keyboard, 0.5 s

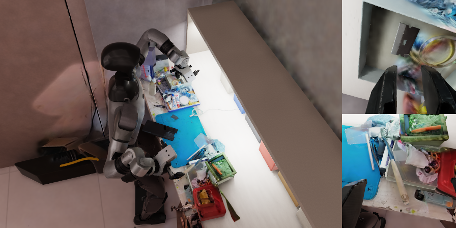R 27 1044 580, 72 59 37, 46 0 -89, 81. L 48 1127 1133, -6 97 25, -82 10 -57, 21. Camera 1196, 0 78 62, 100 0 0

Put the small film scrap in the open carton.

L> d13 r27 s54 k4 e8
